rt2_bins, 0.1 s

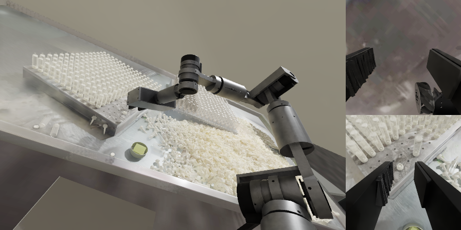R 758 -388 130, 69 -10 -72, -24 -97 -9, 30. L 448 445 -427, 31 0 -95, -3 -100 -1, 72. Base. Head -46 41. Camera 322 -22 478, 50 -72 -49, -59 -69 41

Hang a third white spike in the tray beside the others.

0 121 120 121 137 135 113 153 128 128 128 128 128 128 0 128 128 128 128 128
